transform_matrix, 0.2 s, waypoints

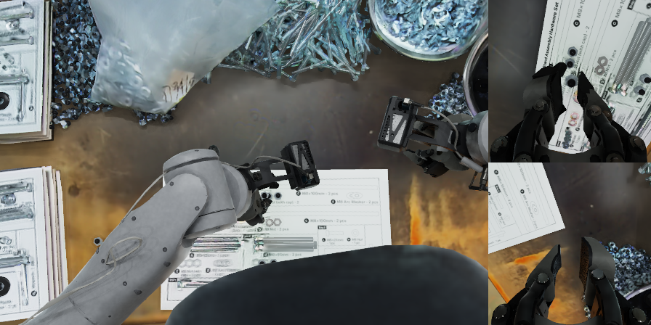R 347 -252 142, 18 38 -91, 91 -42 0, 20. L 308 -20 60, 7 -37 -93, -99 -16 -1, 11. Camera 190 25 1047, 18 -2 -98, -12 -99 0
right matrix: 0.381 0.907 0.180 0.347 0.822 -0.421 0.383 -0.252 0.423 0.002 -0.906 0.142; gripper: 0.020
left matrix: 0.148 -0.986 0.071 0.308 -0.914 -0.164 -0.371 -0.020 0.378 -0.010 -0.926 0.060; gripper: 0.011

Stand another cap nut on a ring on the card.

right matrix: 0.382 0.907 0.180 0.347 0.822 -0.422 0.383 -0.252 0.423 0.002 -0.906 0.142; gripper: 0.019
left matrix: 0.136 -0.989 0.059 0.284 -0.917 -0.148 -0.371 -0.014 0.376 -0.003 -0.927 0.058; gripper: 0.005
